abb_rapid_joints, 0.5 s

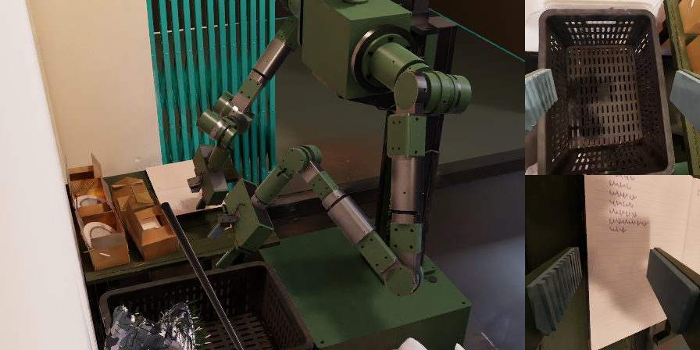R joints 135 -103 -140 -75 -2 126 40, 481 -102 56, 20 -44 -87, -1 -89 45, 50. L joints -103 -63 136 -138 -8 95 -55, 541 293 173, 56 -19 -81, -8 -98 17, 86. Torso joints 533. Base. Camera 889 1503 1128, -30 -80 -52, -94 35 0
T_ROB_R: MoveAbsJ [135.3,-103.4,-139.6,-74.9,-2.0,125.7,40.0], vmax, fine, tool0;
T_ROB_R: g_MoveTo 50.3;
T_ROB_L: MoveAbsJ [-103.1,-62.6,135.9,-137.9,-8.4,95.0,-55.1], vmax, fine, tool0;
T_ROB_L: g_MoveTo 86.0;
Set_torso [533.3];
Set_base [0.0,0.0,0.0];

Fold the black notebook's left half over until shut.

T_ROB_R: MoveAbsJ [135.3,-103.8,-137.2,-68.1,-0.2,123.7,40.2], vmax, fine, tool0;
T_ROB_R: g_MoveTo 50.1;
